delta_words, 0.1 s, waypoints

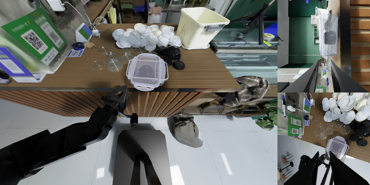R 25 -40 361, -43 86 27, 90 39 18, 29. L -59 275 171, 44 2 90, -1 100 -2, 31. Base. Camera 338, -1 87 50, 100 1 0

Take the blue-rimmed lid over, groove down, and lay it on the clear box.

R right 0 tipleft 1 open 1 L left 8 down 2 near 8 tipaway 0 open 1 B500500500
